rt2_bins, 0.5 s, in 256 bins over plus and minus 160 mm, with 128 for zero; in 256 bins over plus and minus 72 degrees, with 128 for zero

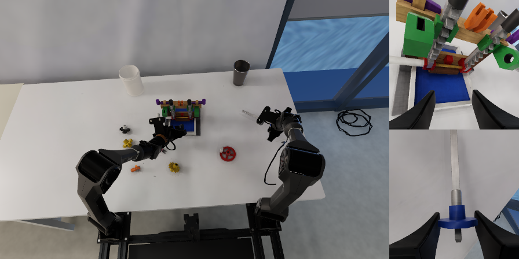R 371 -412 87, 42 -14 -90, 70 -57 42, 46. L 390 38 90, 72 -43 -54, -20 -88 43, 51. Camera -124 -39 979, 49 0 -87, -5 -100 -3

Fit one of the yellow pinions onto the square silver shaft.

0 172 134 158 102 95 164 255 126 132 127 132 122 125 125
